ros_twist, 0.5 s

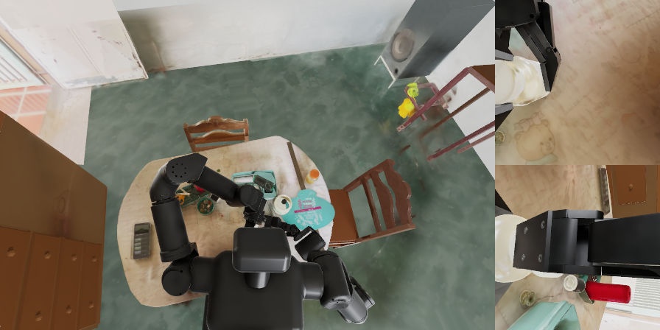R 234 9 41, 19 92 -34, 98 -20 0, 55. L 235 6 111, 0 1 -100, 31 95 0, 40. Camera 17 40 1204, 41 1 -91, 5 -100 2

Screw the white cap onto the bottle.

right_twist: {linear: {x: 0.000, y: 0.000, z: 0.000}, angular: {x: 0.00, y: 0.00, z: 0.00}}
right_gripper: {position: 0.015}
left_twist: {linear: {x: -0.002, y: -0.002, z: -0.015}, angular: {x: 0.00, y: 0.00, z: 0.00}}
left_gripper: {position: 0.000}
